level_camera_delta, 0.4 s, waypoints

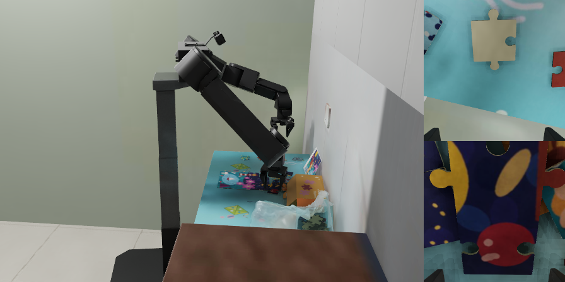R 259 783 1573, 0 100 1, 94 1 -35, 61. L 352 687 1969, 0 100 -1, -98 0 -18, 59. Base. Camera 811, 0 34 94, 100 0 0

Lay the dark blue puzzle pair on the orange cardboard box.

R503505498499501500501 L500500500500500500501 B500500500
